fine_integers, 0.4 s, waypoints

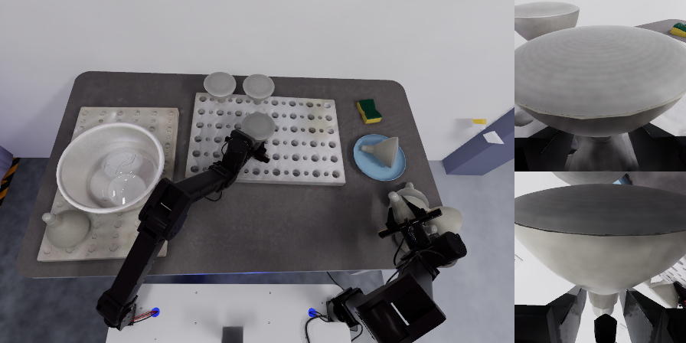R 286 -475 160, 97 11 -21, -22 72 -65, 33. L 561 -73 47, 81 -49 -33, -52 -86 0, 52. Camera 2 -2 925, 44 -7 -90, -2 -100 7
28563,-47483,15996,-7374,16440,-4419,3333,56105,-7349,4679,22504,-6284,15959,5166

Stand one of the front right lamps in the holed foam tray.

32340,-44328,17953,-9242,15957,-5742,0,55461,-6891,4589,22609,-6309,15853,5424
